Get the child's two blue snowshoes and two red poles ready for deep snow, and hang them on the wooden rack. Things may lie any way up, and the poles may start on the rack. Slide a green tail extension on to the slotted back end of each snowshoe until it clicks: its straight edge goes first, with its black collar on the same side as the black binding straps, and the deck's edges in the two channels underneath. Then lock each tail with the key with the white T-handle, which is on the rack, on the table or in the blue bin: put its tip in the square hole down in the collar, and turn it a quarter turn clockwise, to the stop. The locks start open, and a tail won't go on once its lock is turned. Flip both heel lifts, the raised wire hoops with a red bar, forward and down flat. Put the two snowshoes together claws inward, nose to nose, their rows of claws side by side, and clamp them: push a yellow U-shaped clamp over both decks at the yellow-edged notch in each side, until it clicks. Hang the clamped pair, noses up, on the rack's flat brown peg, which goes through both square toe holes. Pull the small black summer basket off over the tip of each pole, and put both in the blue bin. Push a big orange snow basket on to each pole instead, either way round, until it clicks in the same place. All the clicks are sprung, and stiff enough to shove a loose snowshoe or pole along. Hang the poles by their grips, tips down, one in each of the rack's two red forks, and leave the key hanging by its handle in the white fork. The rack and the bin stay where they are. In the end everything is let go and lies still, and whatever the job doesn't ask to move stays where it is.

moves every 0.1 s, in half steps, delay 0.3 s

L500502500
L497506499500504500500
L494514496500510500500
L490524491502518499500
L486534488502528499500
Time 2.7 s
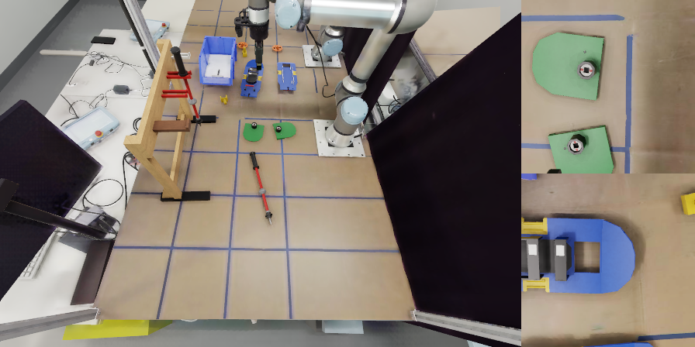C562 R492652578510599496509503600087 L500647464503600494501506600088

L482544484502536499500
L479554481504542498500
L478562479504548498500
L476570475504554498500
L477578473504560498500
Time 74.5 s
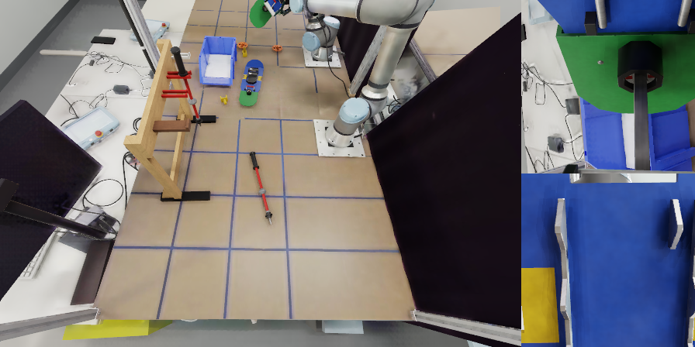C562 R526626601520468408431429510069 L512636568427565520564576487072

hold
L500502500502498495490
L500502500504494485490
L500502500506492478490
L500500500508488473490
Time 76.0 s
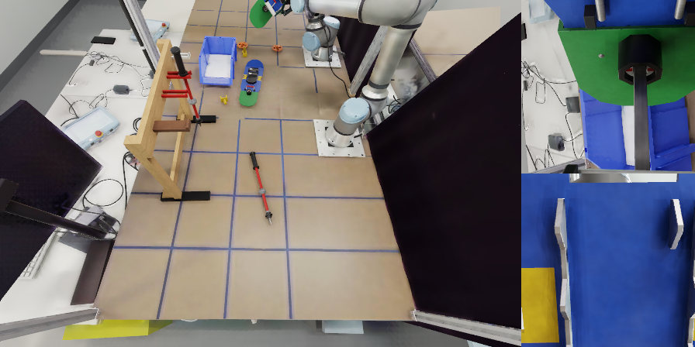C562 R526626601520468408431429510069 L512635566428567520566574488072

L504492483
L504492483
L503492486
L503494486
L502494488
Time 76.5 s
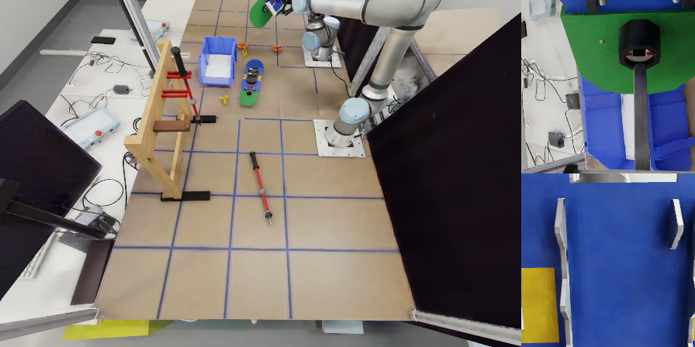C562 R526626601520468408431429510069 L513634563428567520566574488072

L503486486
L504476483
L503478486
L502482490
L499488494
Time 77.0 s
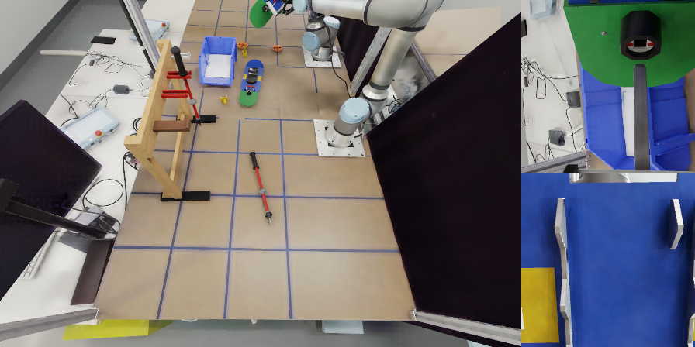C562 R526626601520468408431429510069 L514633561428567520566574488072

L498492496
L499494498
L499496498
L499496498
hold
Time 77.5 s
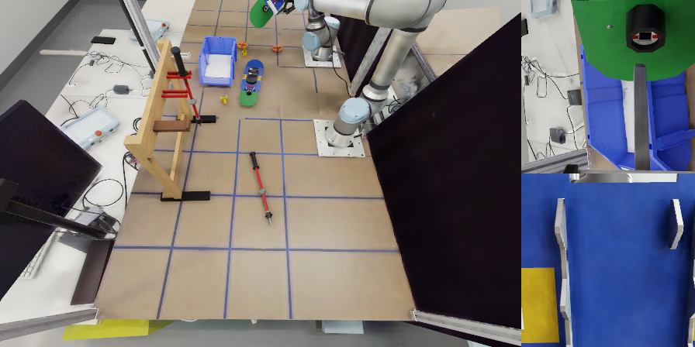C562 R526626601520468408431429510069 L514631560428567520566574488072

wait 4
L497504499
L494512492503496497490
L489524479506490489490
L484542463512482482490
L479560446516474471490
L476576430522466465490
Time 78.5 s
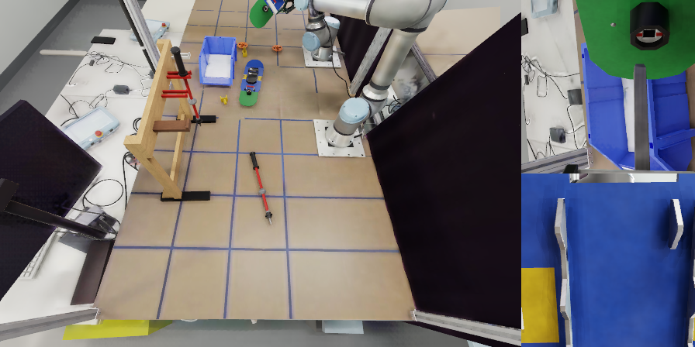C562 R526626601520468408431429510069 L514630559429567520567574489072

L476592413525456457490
L477604397528448449490
L484614383532438443490
L492620371536428437490
L504624363538418431490
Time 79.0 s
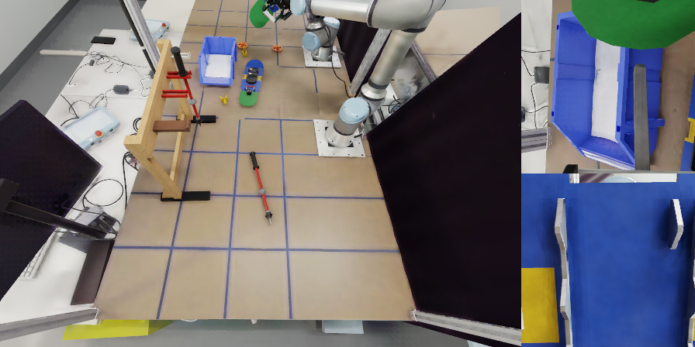C562 R526626601520468408431429510069 L510639551437576517577563506072

L517624358540408426490
L533622358543398423490
L547616360543390418490
L560608366543382416490
L570596374542376415490
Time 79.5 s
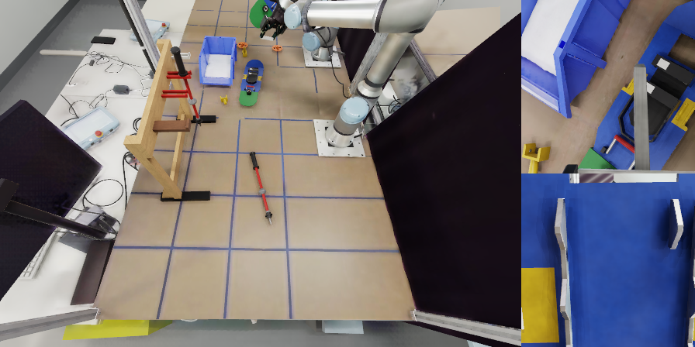C562 R526626601520468408431429510069 L509657531460591512583531547072

L579584385540370411490
L583570399538368410490
L586554415538366410490
L581540430535366409490
L576526444533368410490
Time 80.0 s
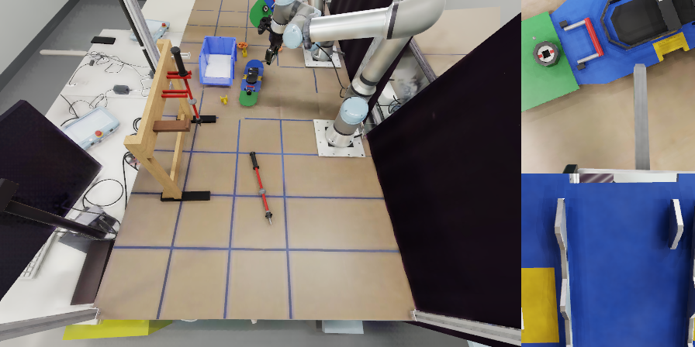C562 R526626601520468408431429510069 L518673511493598519542485589072

L566514456533372410490
L558504467531378410490
L546496476531384415490
L536490482528392418490
L525486487526402424490
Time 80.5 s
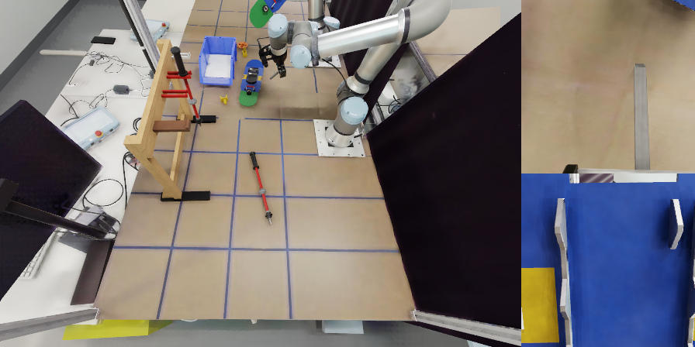C562 R526626601520468408431429510069 L530678501517589541465466587072

L516484491525412431490
L509484492522424439490
L504484494519436448490
L500486496517450458490
L500490496511464469490
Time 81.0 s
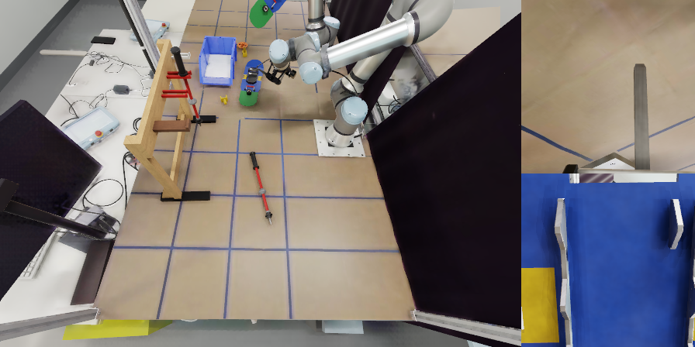C562 R526626601520468408431429510069 L535677498521573565414482548072

L499494498508478479490
L502498499504486489490
L502500499502494495490
hold
hold
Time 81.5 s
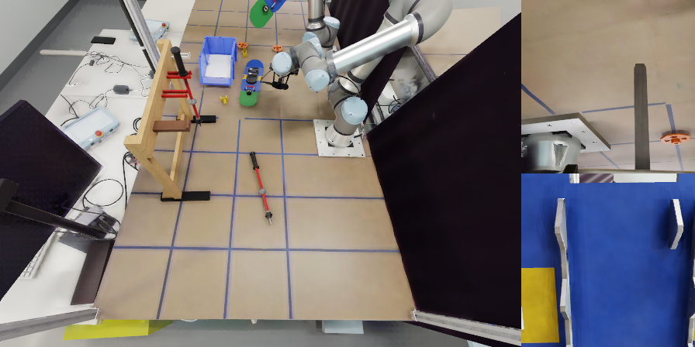C562 R526626601520468408431429510069 L535675497518564575403498525072

hold
R501504497
R506512489503494503490
R515526474508488508490
R527542456512480512490
R539562440519470518490
R550580424524462525490
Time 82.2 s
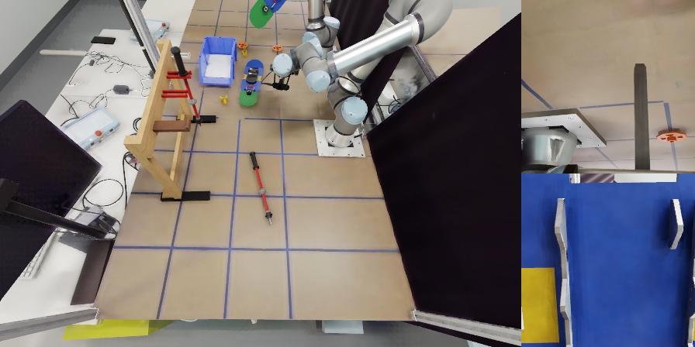C562 R526626600521468408431428509069 L535675497517563576403500522072

R561600415529454531490
R569618407533446536490
R575634407535440541490
R578646408540434548490
R577658410541430554490
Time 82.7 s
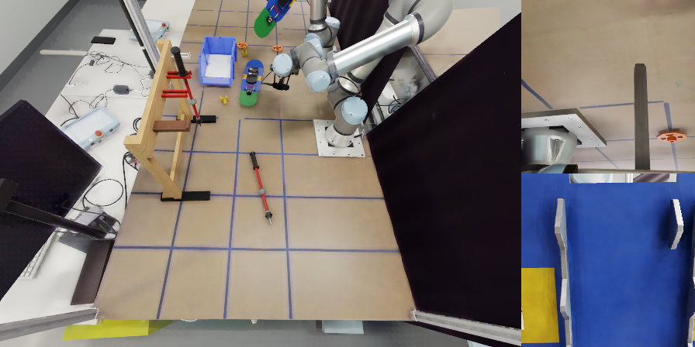C562 R532636591538480410439421491069 L535675497517563576403500523072

R571666417543426560490
R563670423543424564490
R550672429543422569490
R535668430540422574490
R520662430538422577490
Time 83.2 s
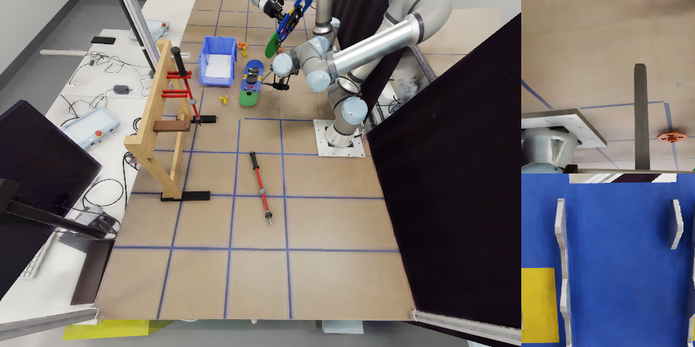C562 R543659577568511427469415458069 L535675497517563576403500523072

R506650428535424581490
R494636424531426582490
R482620416525430585490
R471602408522434586490
R466582399516438587490
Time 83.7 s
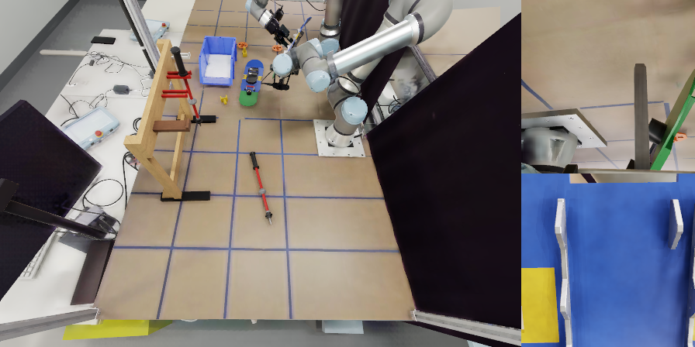C562 R548684566578552465523425439069 L535675497517563576403500523072

R464564391510442585490
R466544384507446582490
R470526380501450578490
R477512379498454572490
R484500383493460566490
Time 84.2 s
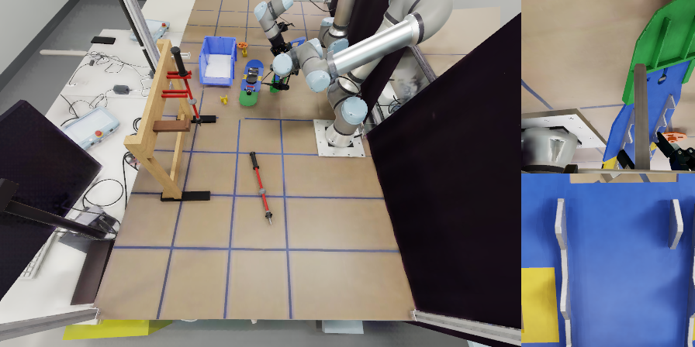C562 R544699553553585496571453448069 L535675497517563576403500523072

R492490390492466558490
R498484399489470550490
R502480414490476543490
R505482430491480534490
R505484450493486525490
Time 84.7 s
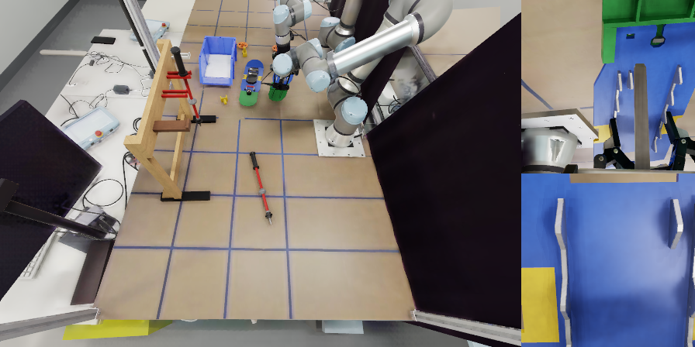C562 R541702535519598504593483468069 L535675497517563576403500523072

R504490468496492515490
R501494482498496510490
R501496491
R500498496
hold
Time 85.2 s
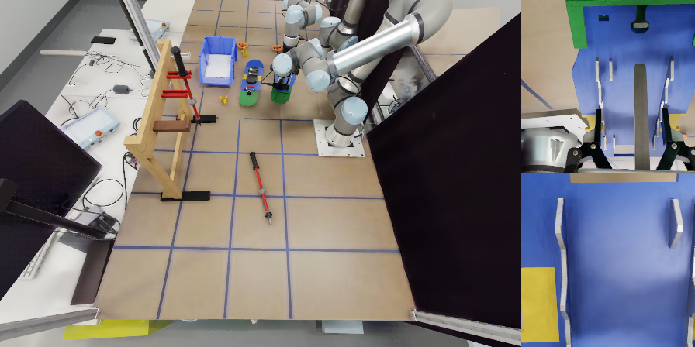C562 R541699526502600501597498477069 L535675497517563576403500523072

hold
hold
hold
hold
hold
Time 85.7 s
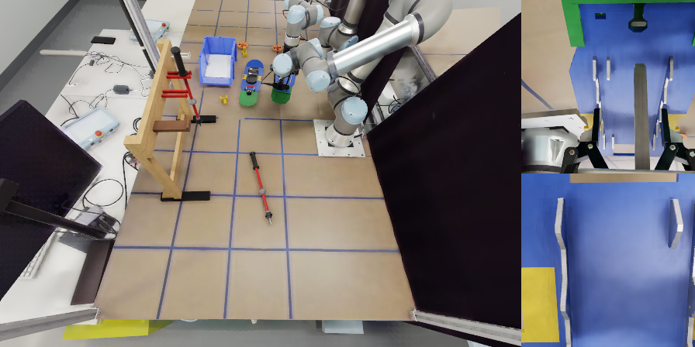C562 R541699525500600500598500478069 L535675497517563576403500523072

R500512500497500499490
R500524500496500500490
R499536498494500501490
R500544500492500501490
R500548500490500502490
R500550500490500502490
R500538500492500501490
R500540500492500501490
